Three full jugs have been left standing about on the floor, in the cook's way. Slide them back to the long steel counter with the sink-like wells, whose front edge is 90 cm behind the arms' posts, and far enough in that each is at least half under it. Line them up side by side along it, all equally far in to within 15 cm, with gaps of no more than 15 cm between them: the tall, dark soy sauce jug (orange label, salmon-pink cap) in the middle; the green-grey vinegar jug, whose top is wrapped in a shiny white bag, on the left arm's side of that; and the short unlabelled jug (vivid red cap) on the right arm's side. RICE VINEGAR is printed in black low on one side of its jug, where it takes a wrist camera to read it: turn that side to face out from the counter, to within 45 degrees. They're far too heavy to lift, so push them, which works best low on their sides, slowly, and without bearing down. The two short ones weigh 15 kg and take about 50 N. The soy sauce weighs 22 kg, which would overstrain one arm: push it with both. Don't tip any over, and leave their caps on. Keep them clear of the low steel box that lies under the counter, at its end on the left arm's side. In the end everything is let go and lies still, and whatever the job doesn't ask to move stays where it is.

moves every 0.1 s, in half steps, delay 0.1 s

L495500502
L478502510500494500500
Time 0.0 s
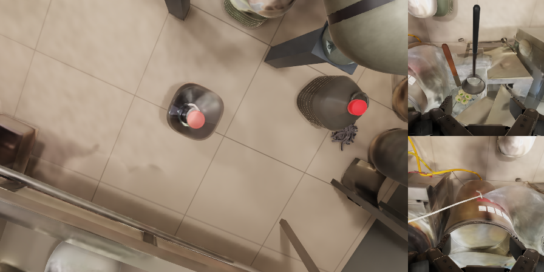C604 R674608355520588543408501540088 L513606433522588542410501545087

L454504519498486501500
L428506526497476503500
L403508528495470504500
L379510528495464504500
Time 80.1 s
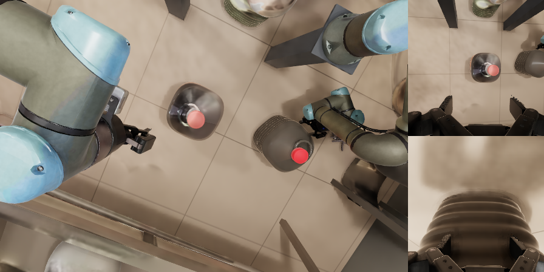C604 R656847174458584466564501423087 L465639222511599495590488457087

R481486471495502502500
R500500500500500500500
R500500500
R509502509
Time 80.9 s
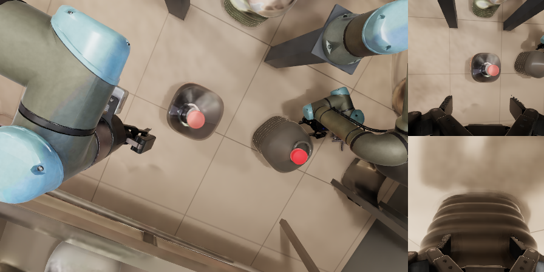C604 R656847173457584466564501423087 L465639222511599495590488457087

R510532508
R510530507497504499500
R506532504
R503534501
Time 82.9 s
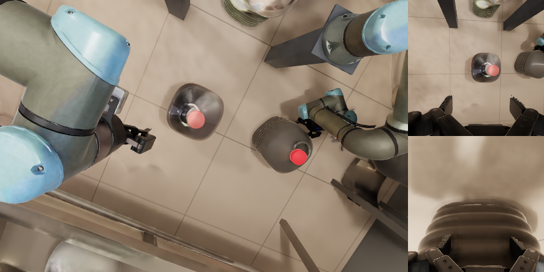C604 R654857172457584466563501422087 L465639222511599495590488457087

R482486471
R500500500500500500500
R500500500
R508502507
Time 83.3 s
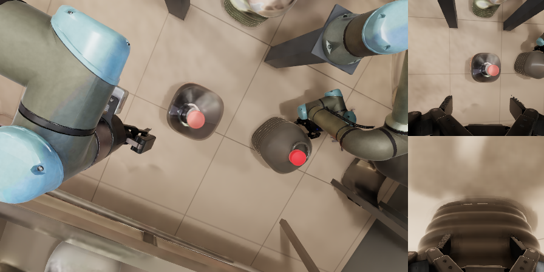C604 R653857171458584466563501423087 L465639222511599495590488457087

R503500503
hold
R498496495498500501500
R495492489496500502500
R493488485
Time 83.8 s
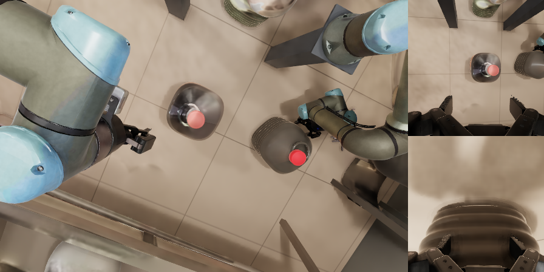C604 R653857171457583466563501423087 L465639222511599495590488457087

R494490487
R496490486
R495490485
R492490482
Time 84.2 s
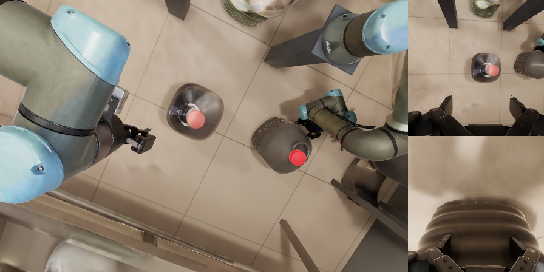C604 R653856170457584466563501423088 L465639222511599495590488457087

R489488481
R490488478
R490488478
R487488477
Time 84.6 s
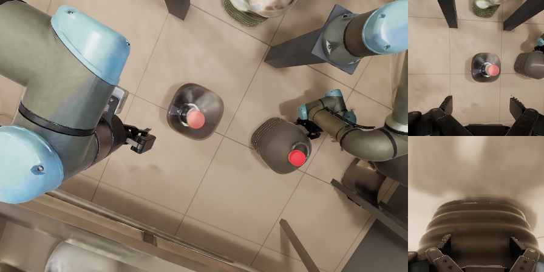C604 R652856170457584466564501423088 L465639222511599495590488457087

R486486473
R483486472495502502500
R488486473495502502500
R482486471
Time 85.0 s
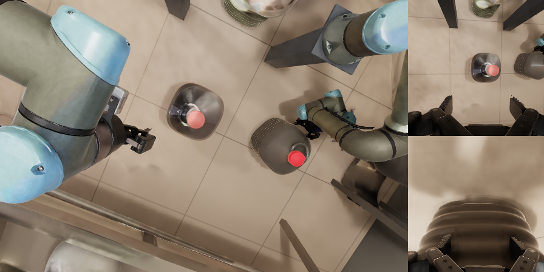C604 R651856169457583466564501423088 L465639222511599495590488457087

R485486472
R482484471
R500500500500500500500
R500500500
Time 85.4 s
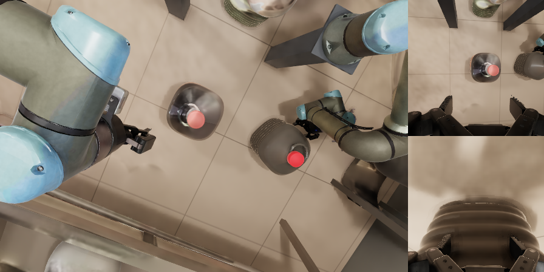C604 R650856169457584466564502423087 L465639222511599495590488457087

R510504507
R503502503
hold
R498494495497500499500
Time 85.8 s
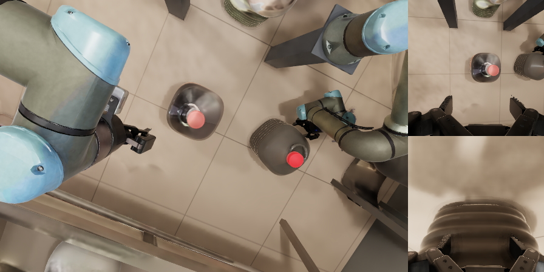C604 R651856169457583466564502423087 L465639222511599495590488457087

R495490489494500501500
R494488487
R494490487
R495492489
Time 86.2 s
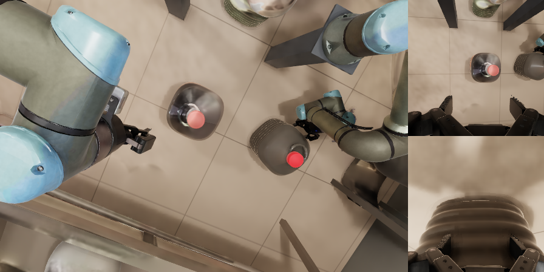C604 R650855168457583464564500423088 L465639222511599495590488457087

R495492485
R493490484
R490490483
R489488481
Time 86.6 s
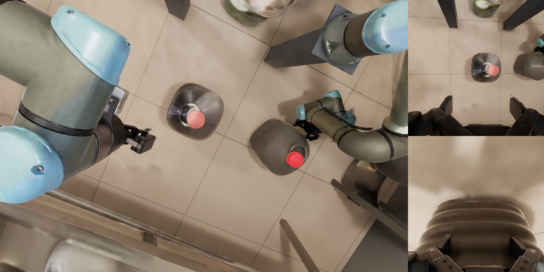C604 R649855168457583465564501423088 L465639222511599495590488457087

R489486481
R487486475
R485488476
R485486472
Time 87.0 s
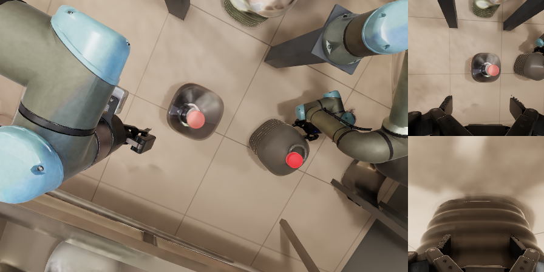C604 R649855168457583465564501423088 L465639222511599495590488457087

R482486471
R500500500500500500500
R500500500
R512506508
